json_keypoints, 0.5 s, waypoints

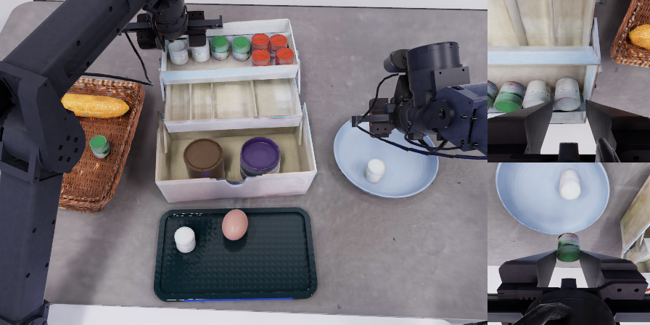R 383 -232 135, 60 8 -79, -11 99 1, 32. L 512 143 173, 45 7 -89, -12 99 2, 38. Camera -102 -8 715, 56 3 -83, 4 -100 0
{"right": {"points": [310.5, -241.2, 230.6, 386.0, -257.9, 135.2, 380.1, -205.7, 135.7]}, "left": {"points": [457.7, 135.0, 279.9, 508.7, 172.0, 173.7, 515.5, 114.1, 172.8]}}

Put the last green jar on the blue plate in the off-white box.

{"right": {"points": [346.3, -122.3, 296.8, 429.8, -126.8, 208.6, 423.2, -88.5, 208.9]}, "left": {"points": [419.7, 158.4, 316.0, 471.2, 193.5, 209.6, 477.3, 136.9, 209.1]}}
